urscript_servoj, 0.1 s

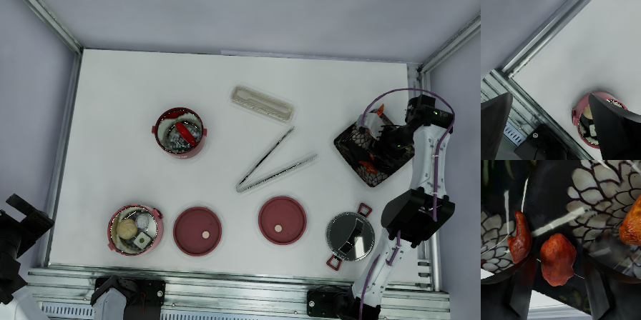R joints -17 150 136 -85 -16 -81, 445 -420 26, -6 30 -95, 89 -42 -19, 55. L joints 46 61 72 -62 0 0, 170 488 256, 44 46 -77, 72 -69 0, 89. Camera 197 -1 1009, 21 1 -98, 6 -100 0
servoj([-0.2884, 2.6172, 2.3769, -1.4915, -0.2790, -1.4069]) # right
rq_move(101) # right
servoj([0.8004, 1.0638, 1.2560, -1.0837, -0.0020, -0.0020]) # left
rq_move(3) # left

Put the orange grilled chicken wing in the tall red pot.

servoj([-0.2855, 2.6213, 2.3821, -1.4909, -0.2680, -1.3999]) # right
rq_move(98) # right
rq_move(0) # left
